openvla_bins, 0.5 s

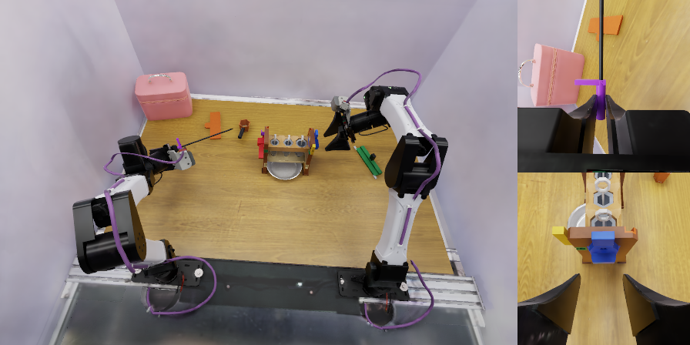R 231 -109 906, -88 24 42, 3 -83 55, 58. L -284 -76 906, 46 -45 76, 30 89 34, 11. Camera 843, 2 -54 -84

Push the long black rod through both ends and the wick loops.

128 128 128 128 128 128 170 155 108 129 151 133 176 0
